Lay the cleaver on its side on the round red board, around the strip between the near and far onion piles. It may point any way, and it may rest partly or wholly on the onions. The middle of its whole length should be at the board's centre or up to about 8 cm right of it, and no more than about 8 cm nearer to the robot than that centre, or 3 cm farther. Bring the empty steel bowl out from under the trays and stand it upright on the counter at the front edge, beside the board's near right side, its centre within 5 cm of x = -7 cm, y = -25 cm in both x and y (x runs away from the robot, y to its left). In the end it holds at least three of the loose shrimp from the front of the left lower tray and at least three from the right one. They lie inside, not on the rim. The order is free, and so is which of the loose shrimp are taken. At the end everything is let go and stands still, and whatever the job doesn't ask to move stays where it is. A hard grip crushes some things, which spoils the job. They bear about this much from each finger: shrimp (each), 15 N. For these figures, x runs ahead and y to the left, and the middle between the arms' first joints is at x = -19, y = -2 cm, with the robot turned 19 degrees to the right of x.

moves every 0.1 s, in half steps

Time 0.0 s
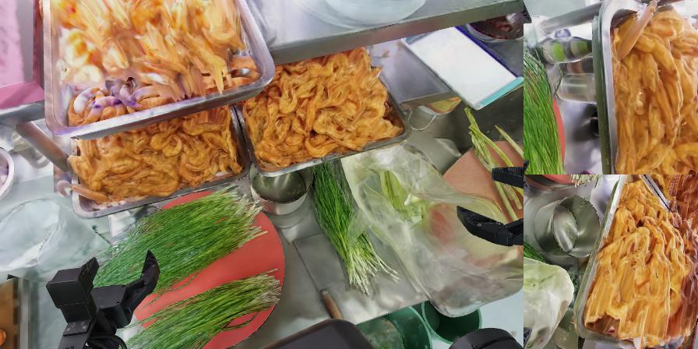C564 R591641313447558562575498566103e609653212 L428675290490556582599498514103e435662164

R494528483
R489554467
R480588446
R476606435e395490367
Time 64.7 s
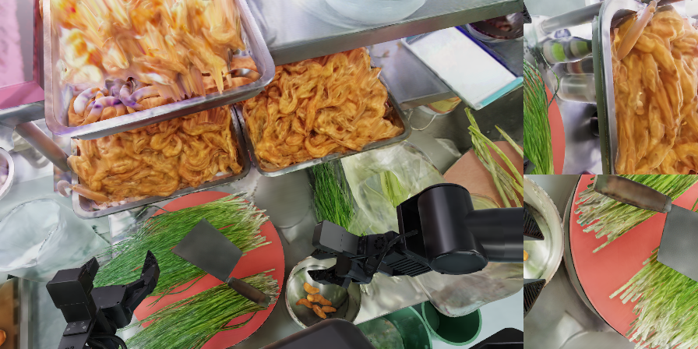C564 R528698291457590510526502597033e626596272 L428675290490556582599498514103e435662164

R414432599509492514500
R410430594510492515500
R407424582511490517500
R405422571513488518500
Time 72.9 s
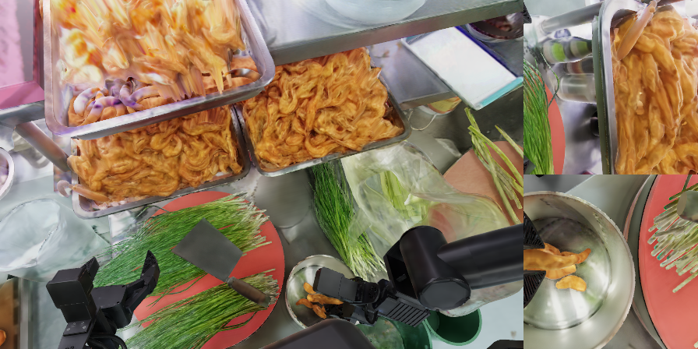C564 R541720270474596509531499595019e622603277 L428675290490556582599498514103e435662164

R501546490
R505516492
hold
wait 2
R506524517506500498500
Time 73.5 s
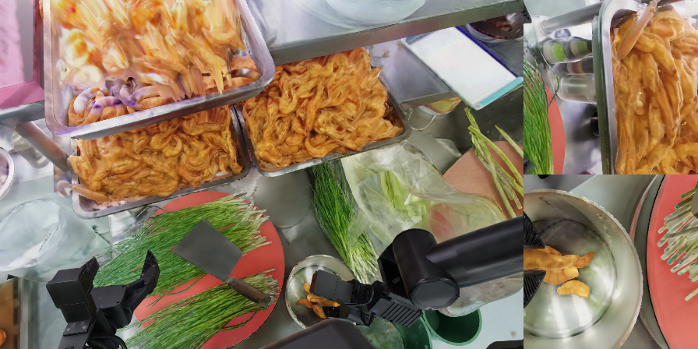C564 R542725270475597509531499595019e618606282 L428675290490556582599498514103e435662164

R509546537512500497500
R515562547515498493500
R515566550515498493500
R512560542511500495500
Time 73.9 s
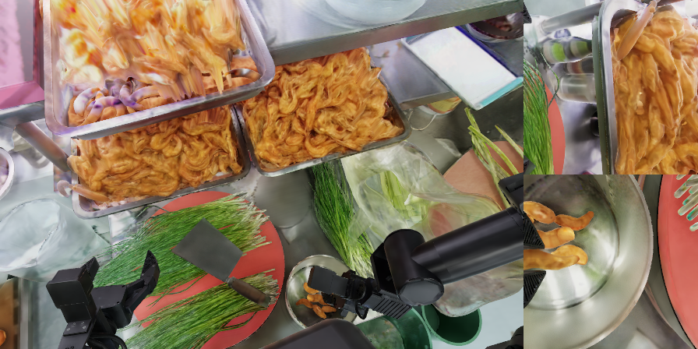C564 R544736280478596519530488595019e613611286 L428675290490556582599498514103e435662164

R508552531510500496500
R503544519505500497500
R497538511
R495534508
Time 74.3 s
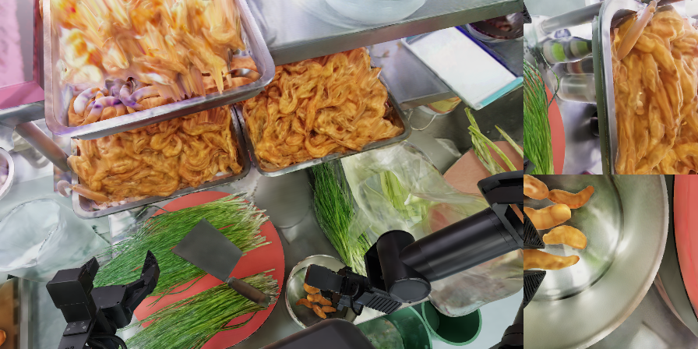C564 R544744285480595522530485594019e608615288 L428675290490556582599498514103e435662164

R494534506
R497520502
R498508501
hold
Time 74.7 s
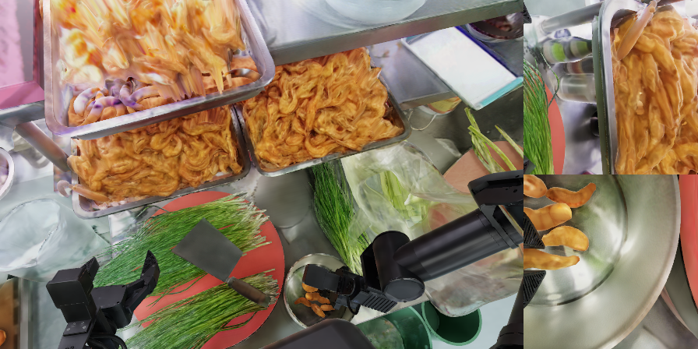C564 R543748285480596522530485594019e606618289 L428675290490556582599498514103e435662164

hold
hold
hold
R501500502502500499517
R501498502502500499517
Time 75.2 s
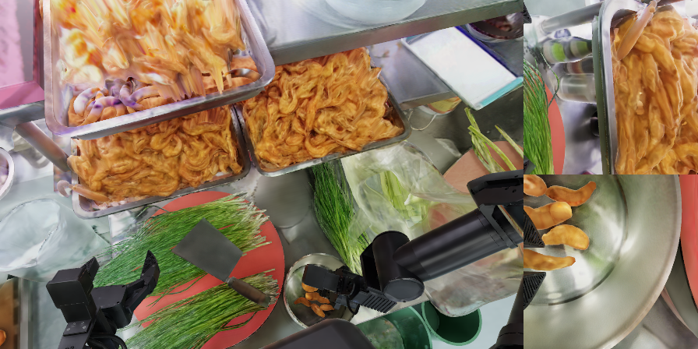C564 R544748285480595522530484594025e607617289 L428675290490556582599498514103e435662164

R505464492500500500514
R510432486501500502506
R515404486
R516390485
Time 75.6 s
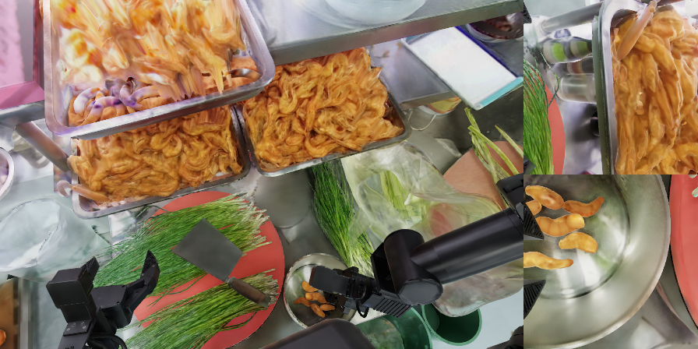C564 R546734282480596522530485594035e615610284 L428675290490556582599498514103e435662164

R511382488
R511382488
R507400493
R502416496
